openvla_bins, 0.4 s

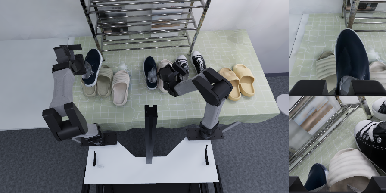R 119 -163 1009, 9 -69 71, 76 51 40, 42. L -343 -145 865, -1 -34 94, 100 -4 -1, 7. Camera 879, -1 -45 -89

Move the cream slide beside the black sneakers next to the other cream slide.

127 127 127 128 127 127 0 128 128 128 128 128 128 0
